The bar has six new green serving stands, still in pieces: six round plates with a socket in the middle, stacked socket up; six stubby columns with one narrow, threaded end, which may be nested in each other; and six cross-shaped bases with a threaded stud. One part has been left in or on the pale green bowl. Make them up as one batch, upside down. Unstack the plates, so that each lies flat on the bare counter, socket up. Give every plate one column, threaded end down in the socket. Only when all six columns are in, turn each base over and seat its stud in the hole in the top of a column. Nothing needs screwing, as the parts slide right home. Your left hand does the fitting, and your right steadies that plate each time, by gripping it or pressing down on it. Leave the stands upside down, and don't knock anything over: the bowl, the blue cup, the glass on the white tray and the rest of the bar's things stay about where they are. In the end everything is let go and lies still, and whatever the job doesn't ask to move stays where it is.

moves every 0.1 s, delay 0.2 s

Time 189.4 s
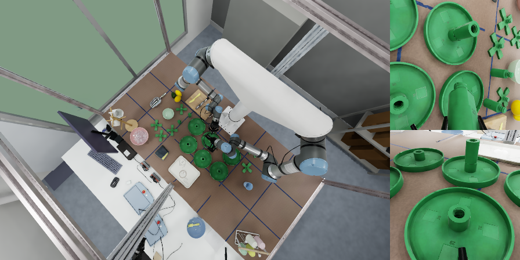C579 R548871305483567428403500523000 L531831292463586535416453528042

R499503499 L529534500508427457490
R499502499 L527538500505431460490
L520540500503450471490
L513542500501467481490
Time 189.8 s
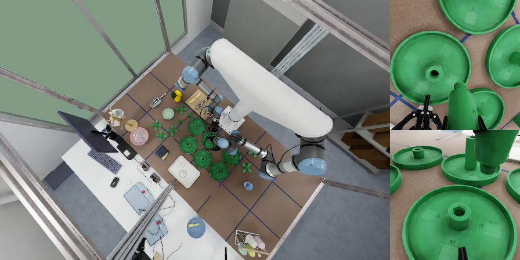C579 R548872304483567428403500523000 L538838292478594525405485474042

L507535501500481489490
L503527501500491495490
L501517501500496498490
L500510501
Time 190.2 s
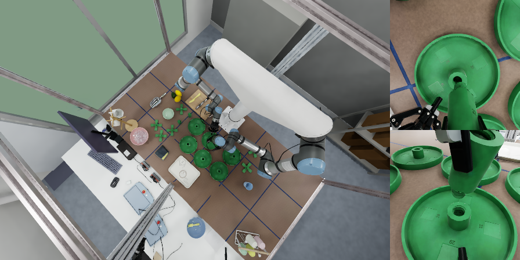C579 R548872304483567428403500523000 L541847292487597521414500449042

L500506501
L500504500
L500503500
hold
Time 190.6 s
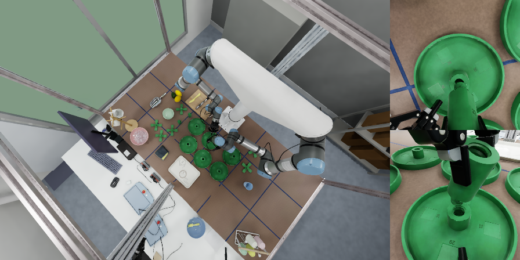C579 R548872304483567428403500523000 L541849292487597521415500448042

hold
hold
hold
hold
